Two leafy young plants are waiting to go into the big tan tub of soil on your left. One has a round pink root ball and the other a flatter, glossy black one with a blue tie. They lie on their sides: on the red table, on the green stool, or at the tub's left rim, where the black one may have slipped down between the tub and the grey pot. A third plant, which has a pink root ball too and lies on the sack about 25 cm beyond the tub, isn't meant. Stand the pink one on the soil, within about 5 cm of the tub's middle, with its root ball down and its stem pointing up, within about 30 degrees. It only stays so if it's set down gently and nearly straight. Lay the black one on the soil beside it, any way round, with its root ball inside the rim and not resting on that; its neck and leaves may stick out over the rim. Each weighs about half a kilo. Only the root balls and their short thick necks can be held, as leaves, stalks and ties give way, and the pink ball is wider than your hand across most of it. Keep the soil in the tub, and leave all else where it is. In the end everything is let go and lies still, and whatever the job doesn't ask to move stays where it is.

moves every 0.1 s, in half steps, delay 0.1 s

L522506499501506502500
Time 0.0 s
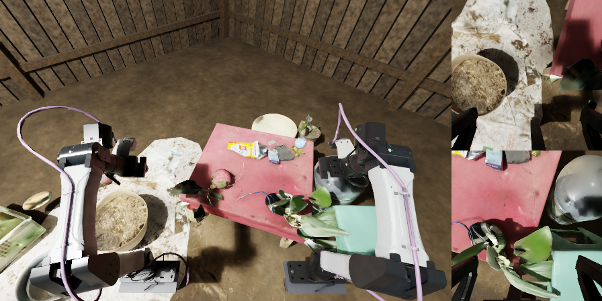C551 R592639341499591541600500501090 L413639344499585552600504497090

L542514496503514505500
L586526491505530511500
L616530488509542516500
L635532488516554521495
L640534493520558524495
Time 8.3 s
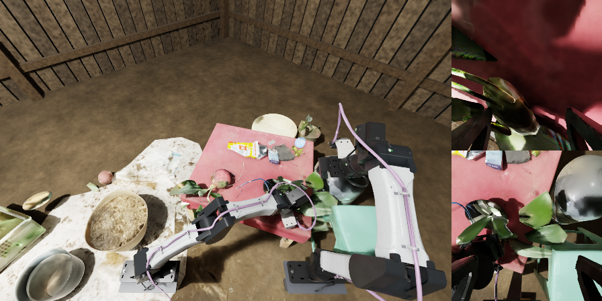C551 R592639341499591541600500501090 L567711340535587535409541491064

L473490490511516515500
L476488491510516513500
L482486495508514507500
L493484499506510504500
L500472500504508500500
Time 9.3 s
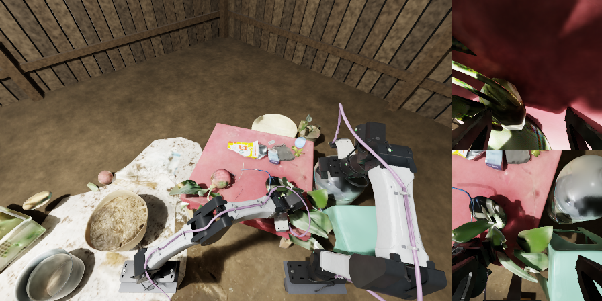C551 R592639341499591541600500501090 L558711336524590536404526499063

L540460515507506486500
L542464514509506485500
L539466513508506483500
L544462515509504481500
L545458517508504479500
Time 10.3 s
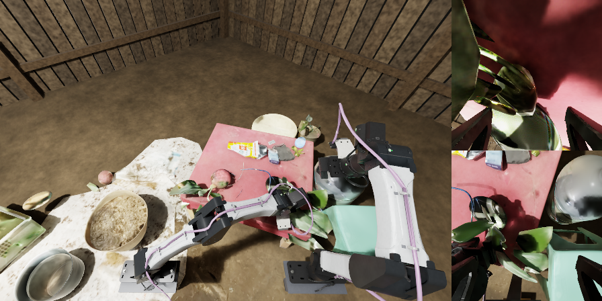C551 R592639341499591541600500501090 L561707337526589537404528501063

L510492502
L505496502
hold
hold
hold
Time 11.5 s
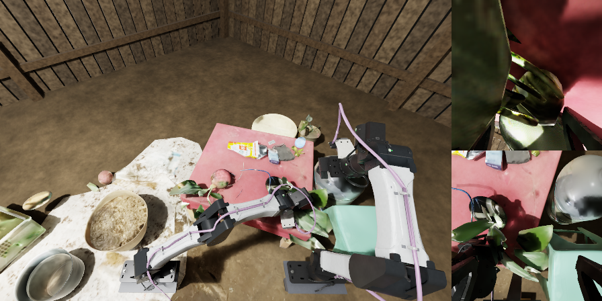C551 R592639341499591541600500501090 L567709339530587538405532503057

L486530509498496510500
L483524506498498510500
L485518507497498508500
L483514506499498507500
L483512506499498507500
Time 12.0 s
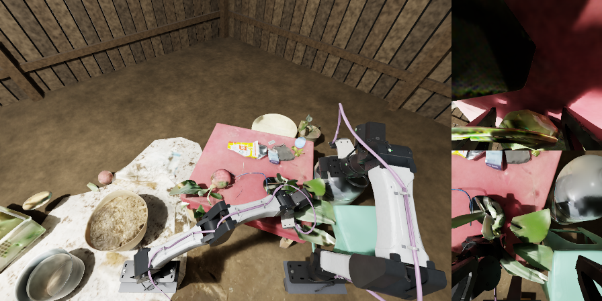C551 R592639341499591541600500501090 L567712340529588538405531502057

L482514504499498507500
L484514503499498507500
L484514503499498507500
L488508503
L492508502
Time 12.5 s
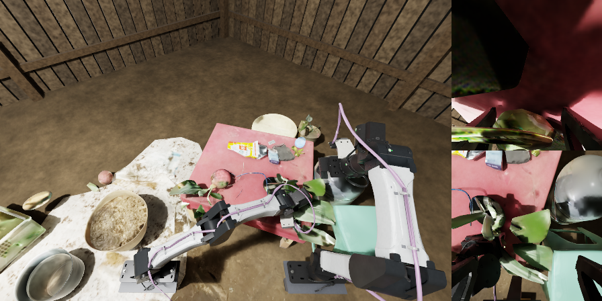C551 R592639341499591541600500501090 L566712341528588538404529502056

L493508499
L495506498
L495506498
L495506498
L495506498
L497506497499500503460
L495506498499500503460
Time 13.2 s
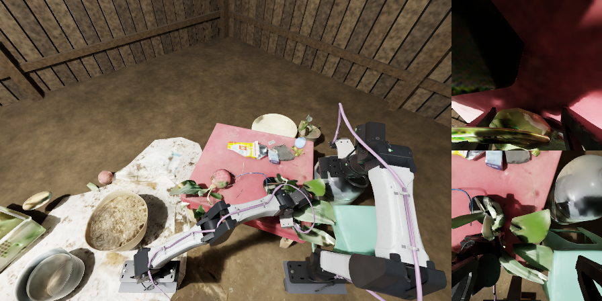C551 R592639341499591541600500501090 L566712341527588538404529502051

L497504499498500501460
L497504499498500501460
L497504499498500501460
L497504499
L497504499
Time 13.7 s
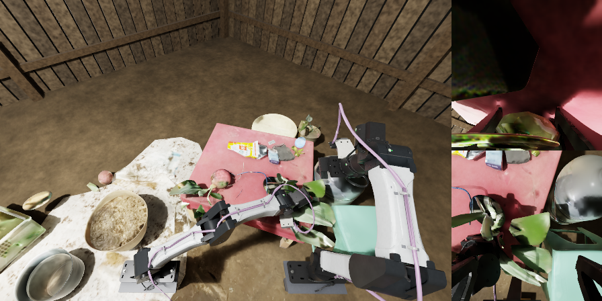C551 R592639341499591541600500501090 L566713341527588538404529502045

L497504499
L497504499
L497504499
L497504499
L497502499
L497502499
hold
L491484495
L486466493
L469426490498494501490
L456386485498488501490
L431350490499480498490
L419316502504474489490
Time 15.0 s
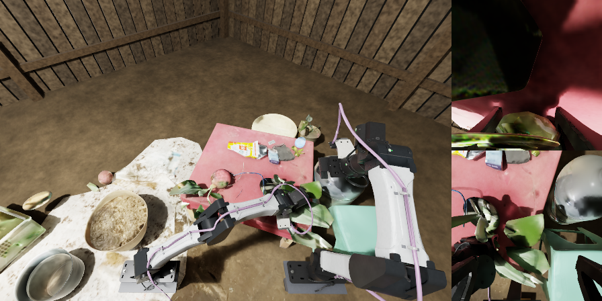C551 R592639341499591541600500501090 L559712338520592535402521499045

L407294519510468480490
L409276537519466469490
L406282545523462465490
L402300545526462466490
L394328542526460470490
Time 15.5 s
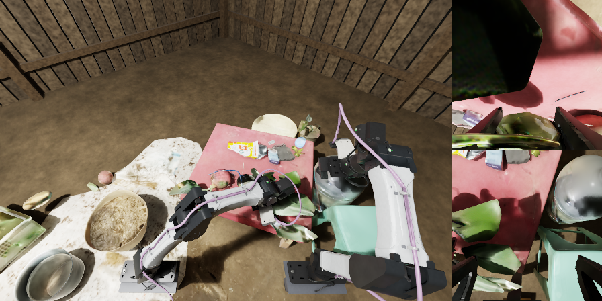C551 R592639341499591541600500501090 L534693338508595531403515480045

L384346540526460475490
L376364542526458479490
L369374545528456480490
L364388545528456480490
L360402545529456482490
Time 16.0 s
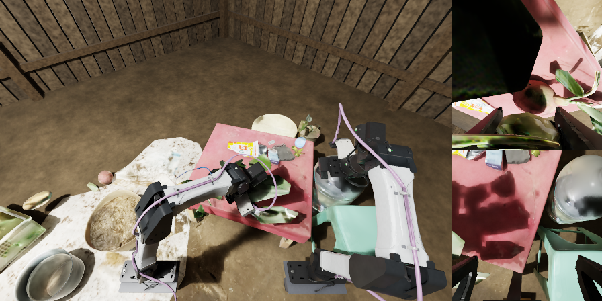C551 R592639341499591541600500501090 L506679341503595532412517456045

L359412543530456484490
L360420545528456485490
L360424545529456487490
L359428548530456488490
L357432544529456491490
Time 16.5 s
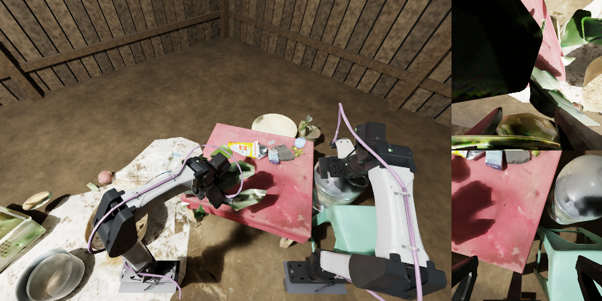C551 R592639341499591541600500501090 L473676345494595531429518432045

L357436544529458491490
L357438544528458494490
L356440542526460495490
L359442543524464495490
L359446543525466497490
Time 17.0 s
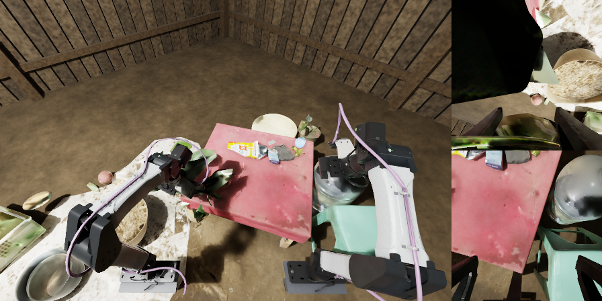C551 R592639341499591541600500501090 L441674348485595528457520412045

L359458543524468500490
L359468548525468502490
L365490551526468503490
L368512557527468505490
L376540560524470509490
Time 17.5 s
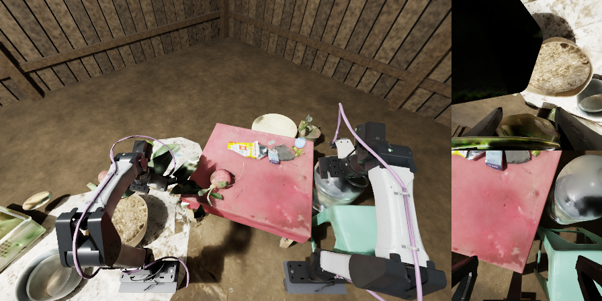C551 R592639341499591541600500501090 L410677349480596521487519403045

L380552564525470511490
L378552570527470512490
L372550577531470514490
L365548580530470517490
L362550579529470520490
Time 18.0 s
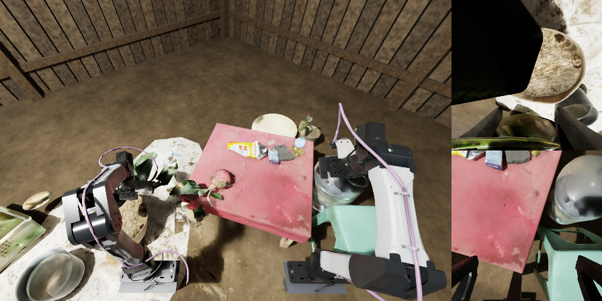C551 R592639341499591541600500501090 L388699349479597511513514402045

L360550578527470521490
L353546581528470522490
L345540589529470524490
L341538589530470526490
L343544586527470525490
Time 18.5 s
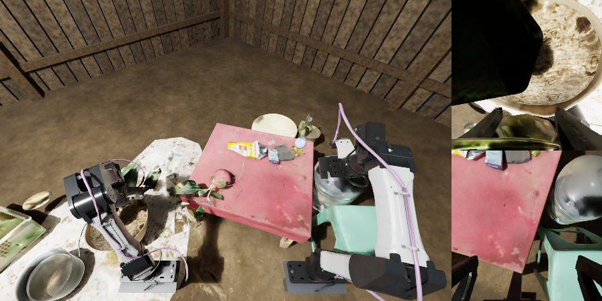C551 R592639341499591541600500501090 L367723351479598504534511407045

L348552577525470526490
L369556569521474526490
L388556563518476525490
L415540559518484525490
L432524558516488526490
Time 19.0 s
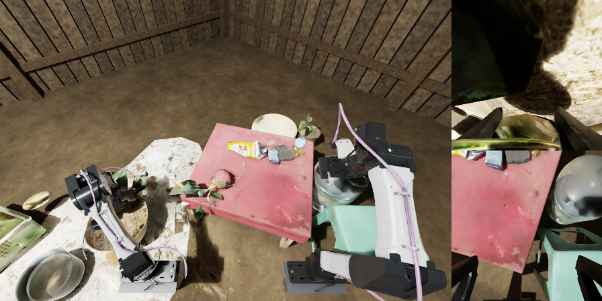C551 R592639341499591541600500501090 L349746354478597502550513414045

L442502555517492527490
L440490556517494527490
L440472556517496527490
L443468557517498527490
L443468557516500526490
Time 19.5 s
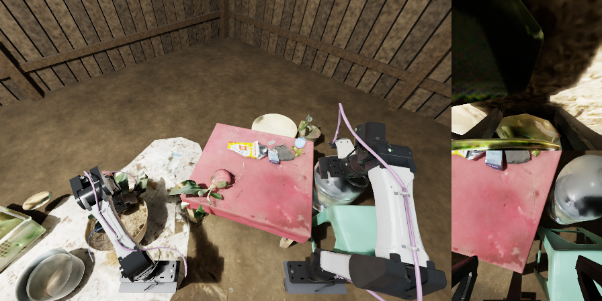C551 R592639341499591541600500501090 L348753354477597501553513416045

L445468556516500526490
L445468556516500526490
L445468556516500526490
L448470555516502526490
L460470543513502518490
L476476520506502513490
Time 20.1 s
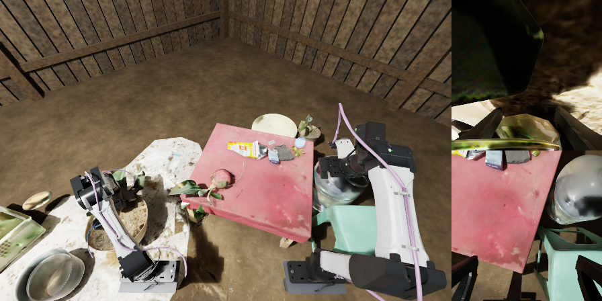C551 R592639341499591541600500501090 L343752359470595506553522418045

L488484503501500506490
L497488499
L499488498
L499490498
L502490499
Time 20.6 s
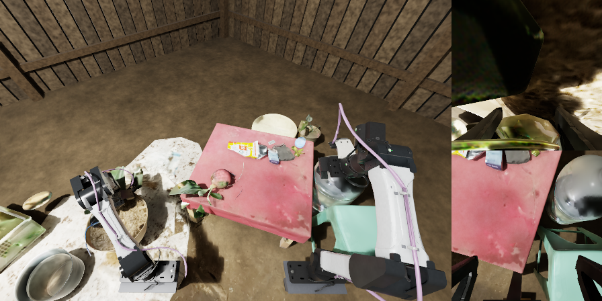C551 R592639341499591541600500501090 L341751361467594507552525418045

L502490499
L502492499
L502492499
L500490500
L499490503
L497490503
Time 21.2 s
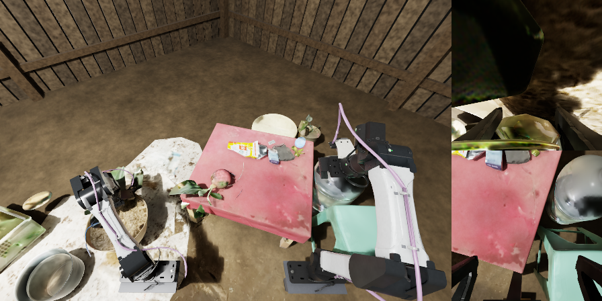C551 R592639341499591541600500501090 L341751360467594507552524418045

L497494503
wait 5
L497512503
L495520504
L493528508
L491536509
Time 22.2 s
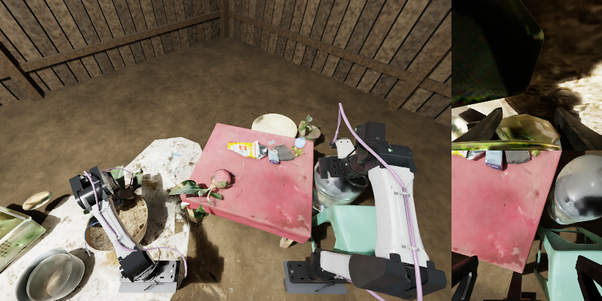C551 R592639341499591541600500501090 L341749361466594508552525418045

L494544505
L501554497
L507556492494500496490
L507550492496500495490
L505540496497500497522
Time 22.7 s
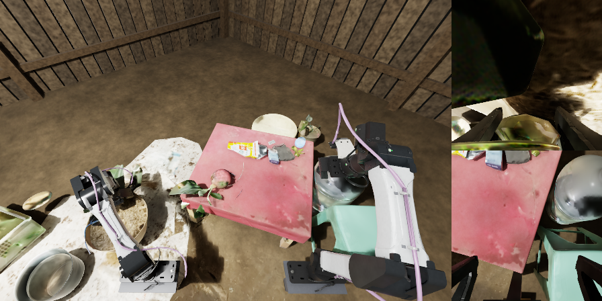C551 R592639341499591541600500501090 L339751363466594508551526418045

L502534495497500499522
L503534497497500499519
L516544492498502492500
L522546490499502487500
L524544489497502488500
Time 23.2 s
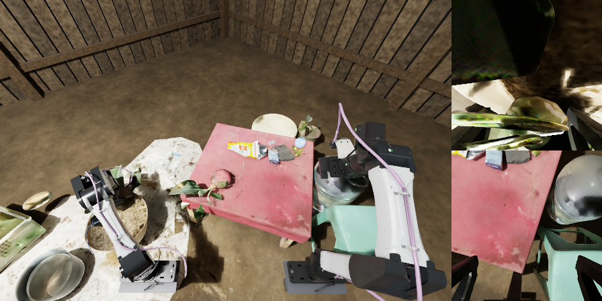C551 R592639341499591541600500501090 L337751364462592508550528418065

L529512491498502490506
L529474496501500493506
L544420495503500492500
L559370499505498491500
L582336511510496489500
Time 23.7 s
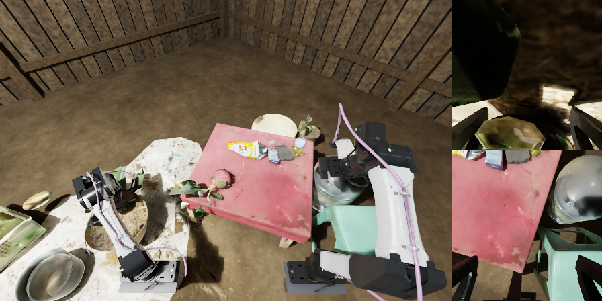C551 R592639341499591541600500501090 L342752359466594504551522417071

L603330514515494484500
L631354501514492478500
L651382483509490472500
L659396473507488468500
L661398472506488466500
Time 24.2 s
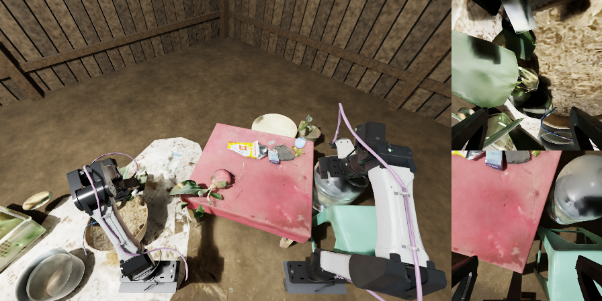C551 R592639341499591541600500501090 L363721363474596513553526419071

L659394473508486465495
L657390474510484465495
L660394470509484463495
L662396465508484459500
L663400462506484460500
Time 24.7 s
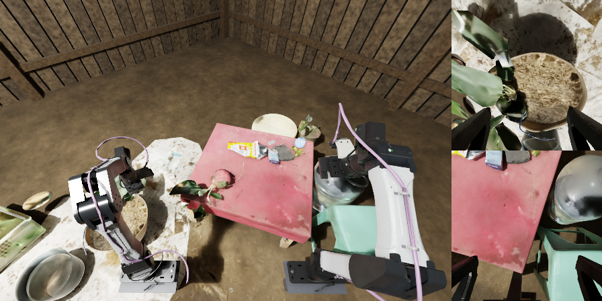C551 R592639341499591541600500501090 L388701363487597521559524423066

L664402459505484458500
L667408460505484458500
L668412464508482459500
L675430468508482461500
L678444471508480461500
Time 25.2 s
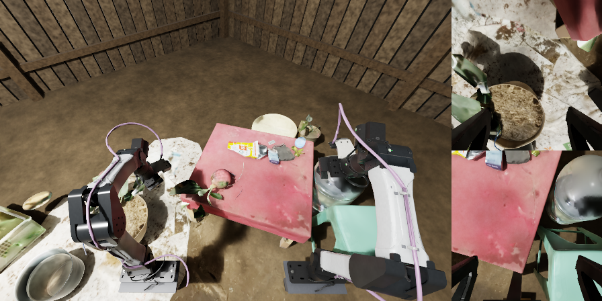C551 R592639341499591541600500501090 L423684359508596528565516426065

L679464472507480464500
L675482470506480464500
L672492476506478466500
L669492484509478467500
L646498496513478470500
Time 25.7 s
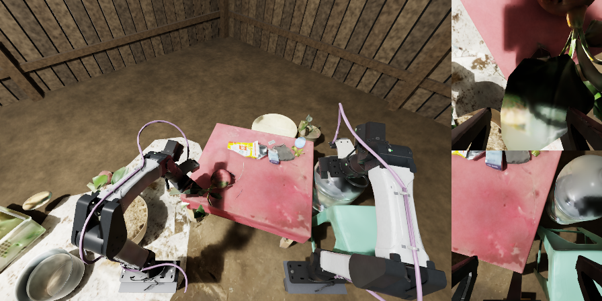C551 R592639341499591541600500501090 L455681355521593531568508428065

L623510505510478473500
L575530514506480480500
L541540521505482487500
L516526517505486491500
L510508513506490493500
